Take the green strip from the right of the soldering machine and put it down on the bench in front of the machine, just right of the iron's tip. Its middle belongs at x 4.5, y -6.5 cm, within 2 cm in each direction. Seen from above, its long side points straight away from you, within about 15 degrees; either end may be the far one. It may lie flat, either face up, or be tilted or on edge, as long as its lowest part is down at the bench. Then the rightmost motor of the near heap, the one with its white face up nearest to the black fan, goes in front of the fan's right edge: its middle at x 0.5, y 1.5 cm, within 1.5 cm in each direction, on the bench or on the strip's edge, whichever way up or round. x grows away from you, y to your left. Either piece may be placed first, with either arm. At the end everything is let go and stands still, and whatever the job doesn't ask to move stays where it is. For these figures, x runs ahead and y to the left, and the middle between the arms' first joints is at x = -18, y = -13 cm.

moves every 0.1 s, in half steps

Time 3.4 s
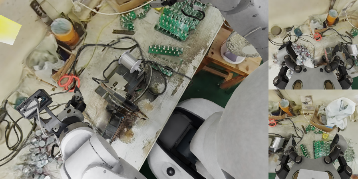C579 R518646368431559542552500585121e621640299 L443644271445559559573499569121e532636187

R501518482501494492500e512498506
R510568434501478472500e543490520
R536626380501460449500e577476537
R574658354501452436500e594464546
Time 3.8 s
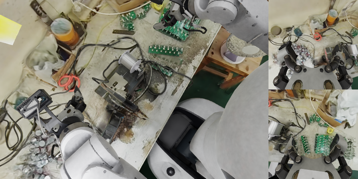C579 R522663351440574530534489594121e629638303 L443644271445559559573499569121e532636187

R599650364502454438500e586460545
R583602408501468456500e557468531
R540544461500486480500e525484516
R511510494
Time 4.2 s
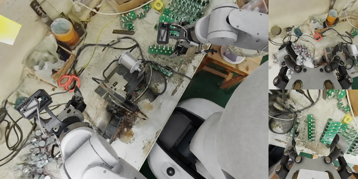C579 R534680336456587521512483598121e639633309 L443644271445559559573499569121e532636187

hold
hold
hold
R499508498502500499460
R494512499504500499460
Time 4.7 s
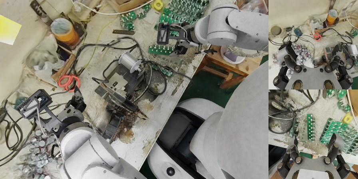C579 R535681336457588522512482598098e639633309 L443644271445559559573499569121e532636187

R490520497509500498460
R484526495510502497460
R483530491509502495465
R481528492510500497481
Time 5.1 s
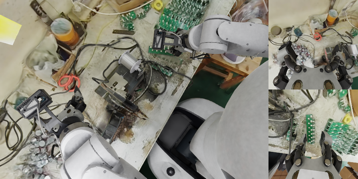C579 R532686336460587529513474596045e636635308 L443644271445559559573499569121e532636187

R482532494512500496494
R487538493515500493500
R489544493515498493500
R494550492512498493500
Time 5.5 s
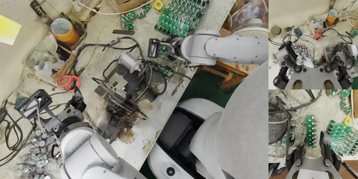C579 R530695336464585539511462592042e632636306 L443644271445559559573499569121e532636187

R498542497505498496500
R496534495
R499520498
R499512498
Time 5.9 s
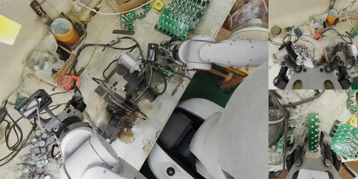C579 R530700336464585539510461592042e631637306 L443644271445559559573499569121e532636187

R498504497
R499504496
R499504496
R500502497
R500502497
R500502497
R500502497
R500502497
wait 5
R500506497500500500495
R499508498500500500495
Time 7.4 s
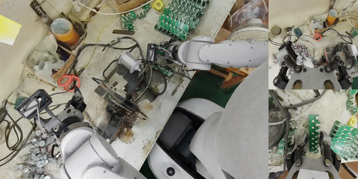C579 R529701335464584539510461592038e631637306 L443644271445559559573499569121e532636187

R503508500502502499495
R504506502502502499495
R506506501500500497495
R505506503500500497495
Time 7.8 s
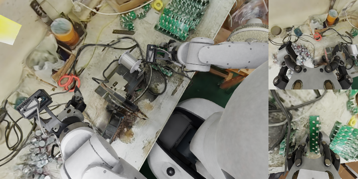C579 R529701335463584540510461592031e630637305 L443644271445559559573499569121e532636187

R506504505500500497495
R506504505499500498495
R506504505499502498495
R506504505502502499495
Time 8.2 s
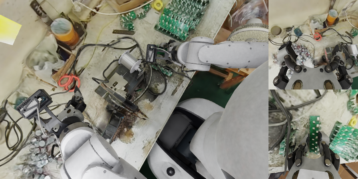C579 R529701335463584539510462592029e630637305 L443644271445559559573499569121e532636187

R505504503502500499508
R507504502
R507504502
R505504503
R505504503
R507494502497502500500
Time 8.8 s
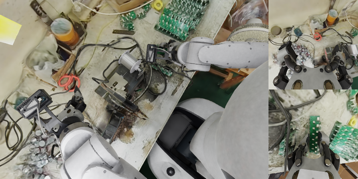C579 R529701335463584539511462592029e631637305 L443644271445559559573499569121e532636187

R507484502493502501500
R512458496480502503500
R515432493471504508500
R519434495472504507500
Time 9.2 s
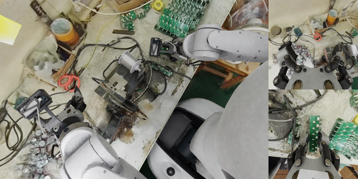C579 R532693332462589524512479597029e634636306 L443644271445559559573499569121e532636187

R524450492474504505500
R516472498485504504500
R506488508
R501496504
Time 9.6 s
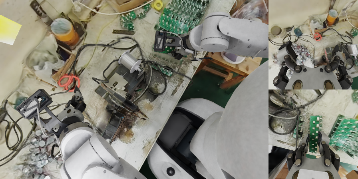C579 R535689331461591516515489598029e637635306 L443644271445559559573499569121e532636187

R501496504
R501496504
R501496504
R501496504
R501496504
R500496503
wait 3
R498498484494502502500
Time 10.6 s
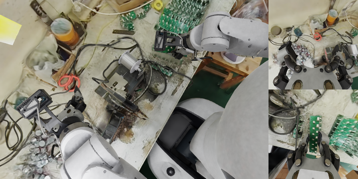C579 R535688331461591516515489598029e637635305 L443644271445559559573499569121e532636187

R497498464487506503500
R494498421469514506500
R491496388455520510500
R485496370449524512500
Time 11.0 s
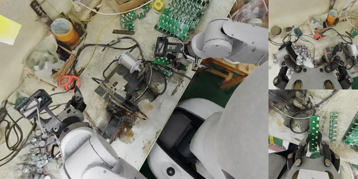C579 R533688314457590499525514596029e637635297 L443644271445559559573499569121e532636187

R479498366449526512500e506498429
R465502365451528515500e501496423
R457504366454528516500
R452514377460524514500
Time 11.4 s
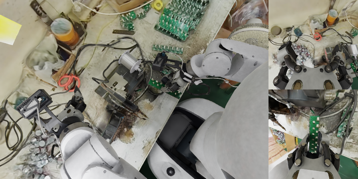C579 R526688288444581480539547579029e637635282 L443644271445559559573499569121e532636187

R449522390469520512500
R457532419482512506500
R463538440491506502500
R470538462
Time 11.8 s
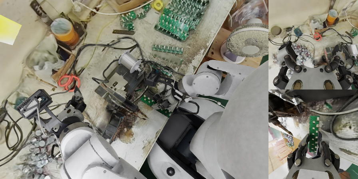C579 R518695273439576476543557570029e633634272 L443644271445559559573499569121e532636187

R472534471
R482522484
R489510493
R493502498
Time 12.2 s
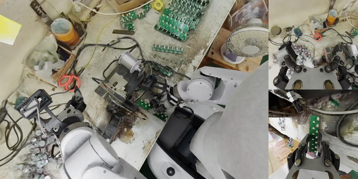C579 R515699270439576475543557570029e630635271 L443644271445559559573499569121e532636187

R496500498
hold
hold
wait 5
R498500501500500500514
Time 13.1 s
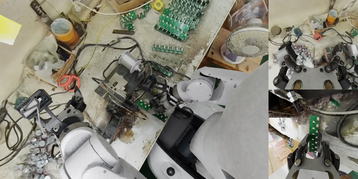C579 R515699270439576475543557570031e629635271 L443644271445559559573499569121e532636187

R498500501500500500512
R500500500500500500507
hold
hold
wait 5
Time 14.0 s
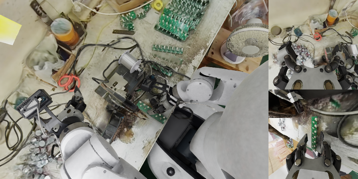C579 R515699270439575475543557570040e629635271 L443644271445559559573499569121e532636187

R505492503 L503508485497508500460
R512484506 L508514471493516498460
R530468519502498496500 L513532432485530497460
R546456533504498492500 L521544407482542496460
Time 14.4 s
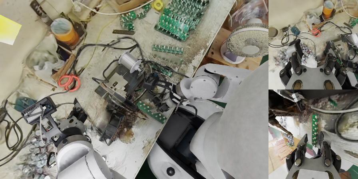C579 R518694272441577475543556570040e632634273 L447648264459564565585501553070e530634178

R552446563512496483500 L519554384476546496461
R556446585517492474500 L521556380475548494476
R543446588518492478500 L519556378475548494492
R534450580518494481500 L522558379475550494500
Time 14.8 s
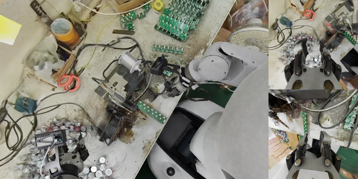C579 R530684286457588480548541578040e634636281 L452658240487575564599503517039e524623158

R525466554512496486500 L524560388476550496500e453414404
R511476537508498494500e496508559 L526562396476550496500e421358386
R508490519505500496500e503504553 L535576409475554497500
R503498510 L546588419474558500500
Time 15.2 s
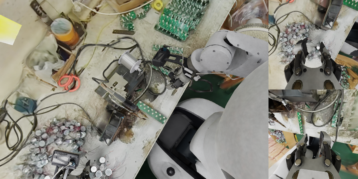C579 R532681293461591485549534580040e633637290 L457671222509584554598503478039e509600140

L550588441479552499500e414404491
L545584457482546499500e433452512
Re503500536 L530558477488532501500
Re504498545 L515532491494518502500
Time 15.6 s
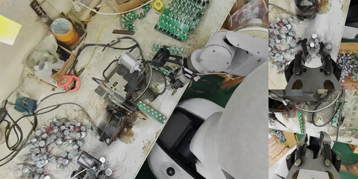C579 R532680292461591484549535580040e633637293 L465685215522589540587500451039e497589140

R502502506 L506512498498508501500e482490506
L503504500e485486504
hold
hold
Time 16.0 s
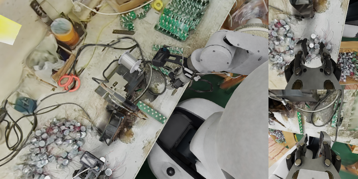C579 R532681293462591485549534580040e634637296 L466686215523589540586500449039e496588141

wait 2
L503514508
L508528517
L518548526
L521558534e491538525
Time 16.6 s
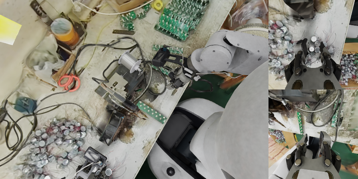C579 R532681293462591485549534580040e634637296 L467693218522589540586501450039e497594143

L517552525e483522524
L506542505
L498528501
L502518503
